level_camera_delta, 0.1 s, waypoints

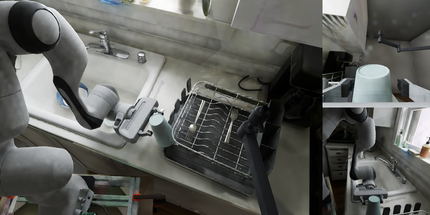R -22 710 356, 87 -27 -42, -45 -3 -89, 77. Camera 848, 0 86 51, 100 0 0

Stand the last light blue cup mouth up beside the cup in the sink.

R507507500501496499501
